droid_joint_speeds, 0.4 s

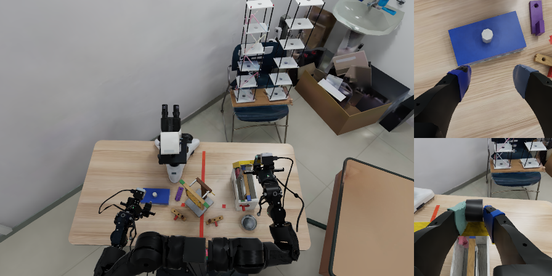R joints 15 49 2 110 50 -9 -43, 403 -240 354, 92 11 -38, 11 -99 0, 16. L joints 25 -48 -12 105 -45 -11 37, 256 274 146, 62 -18 -77, -28 -96 -1, 45. Camera -104 -26 1325, 52 1 -85, 3 -100 1

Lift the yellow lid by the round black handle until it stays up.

[0.60, -0.16, -0.39, -0.46, -0.12, 0.07, -0.04, 0.99, 0.00, 0.00, 0.00, 0.00, 0.00, 0.00, 0.00, 0.56]
